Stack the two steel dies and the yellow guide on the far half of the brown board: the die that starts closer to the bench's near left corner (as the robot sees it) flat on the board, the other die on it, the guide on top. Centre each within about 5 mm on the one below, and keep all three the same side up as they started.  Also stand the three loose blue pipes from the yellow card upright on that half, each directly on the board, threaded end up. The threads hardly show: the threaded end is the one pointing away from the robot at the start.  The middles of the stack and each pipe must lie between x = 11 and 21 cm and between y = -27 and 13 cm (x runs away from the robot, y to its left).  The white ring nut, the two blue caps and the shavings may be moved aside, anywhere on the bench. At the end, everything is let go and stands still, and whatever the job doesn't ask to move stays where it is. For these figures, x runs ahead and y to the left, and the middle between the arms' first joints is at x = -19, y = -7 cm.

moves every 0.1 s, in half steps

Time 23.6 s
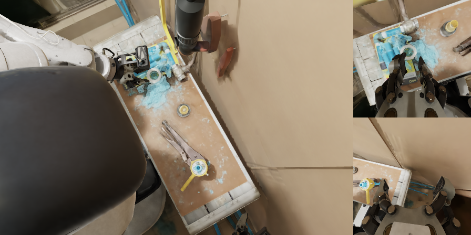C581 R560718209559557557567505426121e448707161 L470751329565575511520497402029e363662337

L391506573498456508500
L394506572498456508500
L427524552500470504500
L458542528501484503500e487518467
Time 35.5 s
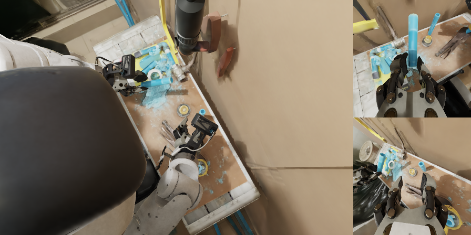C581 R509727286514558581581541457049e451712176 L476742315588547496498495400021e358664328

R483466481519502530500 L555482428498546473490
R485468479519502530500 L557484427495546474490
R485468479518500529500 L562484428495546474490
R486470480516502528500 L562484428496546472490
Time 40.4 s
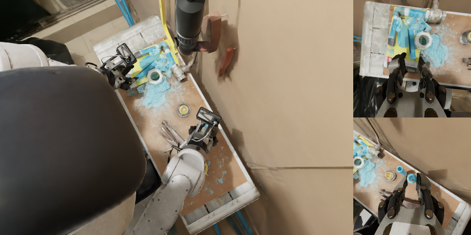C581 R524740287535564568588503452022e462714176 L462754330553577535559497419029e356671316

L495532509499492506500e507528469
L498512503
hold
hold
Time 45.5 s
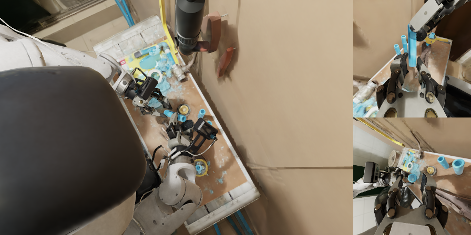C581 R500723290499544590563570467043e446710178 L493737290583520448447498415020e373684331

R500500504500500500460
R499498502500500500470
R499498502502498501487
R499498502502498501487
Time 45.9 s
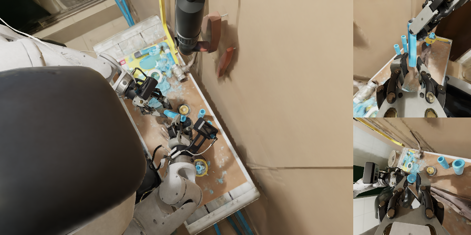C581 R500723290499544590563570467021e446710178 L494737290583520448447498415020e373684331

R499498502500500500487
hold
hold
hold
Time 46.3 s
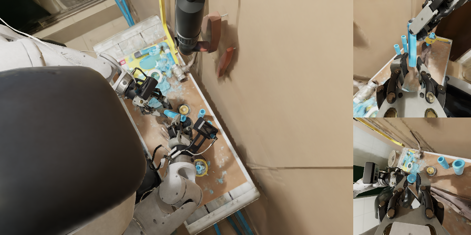C581 R500723290499544590563570466021e446710178 L494737291583520448447498415020e373684331

hold
L500500500500500500523
L500500500500500500523
L500500500500500500517
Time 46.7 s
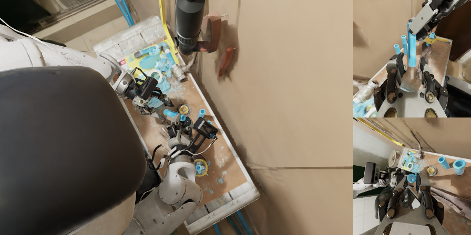C581 R500723290499544590563570467021e446710178 L494737291583520448447498415040e373683331

hold
hold
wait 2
L478494513
L457490525
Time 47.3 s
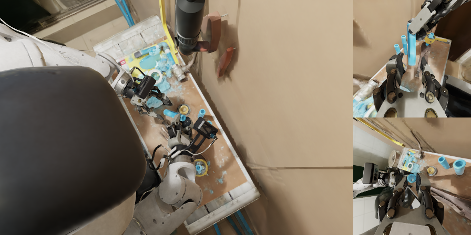C581 R500723290499544590563570467021e446710178 L491736292583519447447498415041e371681332

R523498486494500490490 L438488545500500500529
R547494472487500478490 L431484557500500500529
R567504461480500463490 L442486554502500501518
R572518457474500454490 L454488545
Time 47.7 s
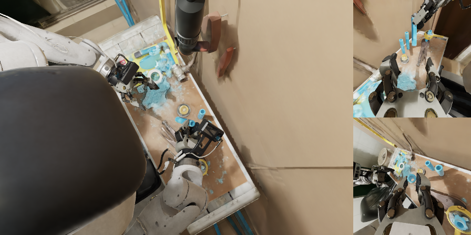C581 R509725285508553584575553460021e451712176 L479733302583519447447498415069e367669337

R572528454470500452490 L477494523
R570526458471498450490 L492500509e493496496
R569540462471498450490
R572556466470498452490
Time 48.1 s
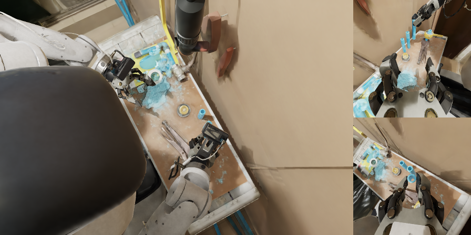C581 R525733276530563572587514452021e459712169 L477732304583519447447499415069e366667338

R546572486480498472490
R524576503492498490490
R509548505
R504518500
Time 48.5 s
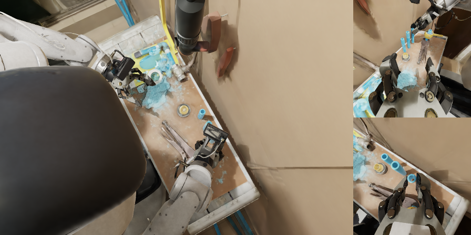C581 R529744275535565568588504452021e462712168 L477732304583519447447499415069e366667338

R502500501
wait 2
R500514500
R500526500
R499524497
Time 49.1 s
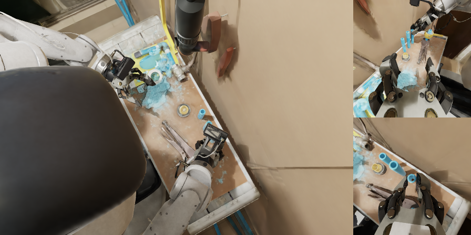C581 R530747276535564568588503452021e462712168 L477732304583519447447499415069e366667338

R499516497
R498508499500500500521
R498504499498500499521
R498502499498500499516
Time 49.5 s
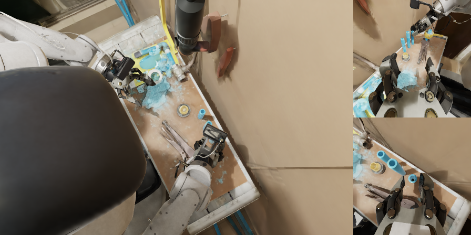C581 R530748276535564568588503452039e461712167 L477732304583519447447499415069e366667338

hold
hold
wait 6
R493480484
R485460470
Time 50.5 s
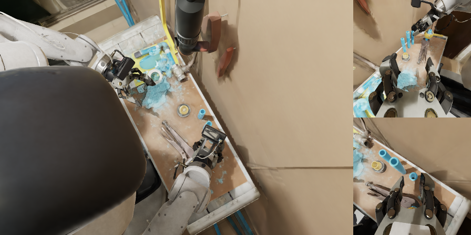C581 R528746274535565568588502453041e461711165 L477732304583519447447499415069e366667338

R488442446505498499529
R491434429509494496529
R507440414514490492518
R517448410518486490500
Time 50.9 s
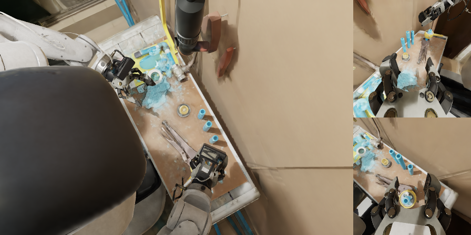C581 R527732261532556576591505459069e457704152 L477732304583519447447499415069e366667338

R520466416513488489500
R516476430510492492500
R509490461504496498500
R505500484
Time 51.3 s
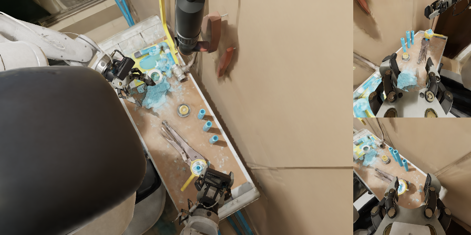C581 R529728250530550581593503464069e456697141 L477732304583519447447499415069e366667338

hold
hold
hold
hold
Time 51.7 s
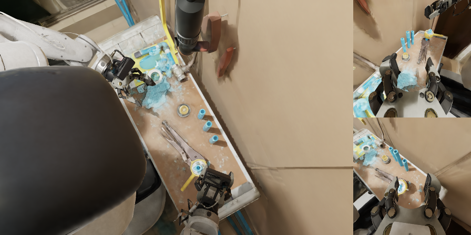C581 R529728250530550581593503464069e456697141 L477732304583519447447499415069e366667338

hold
hold
hold
hold
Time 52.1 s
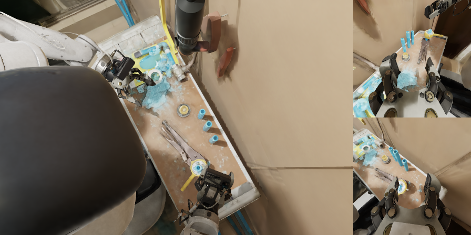C581 R529728250530550581593503464069e456697141 L477732304583519447447499415069e366667338

hold
hold
hold
hold
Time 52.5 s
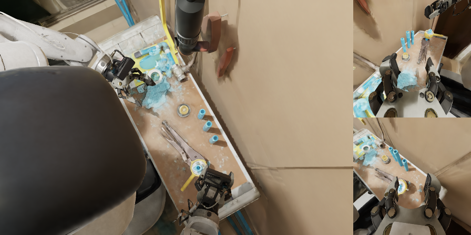C581 R529728250530550581593503464069e456697141 L477732304583519447447499415069e366667338

done
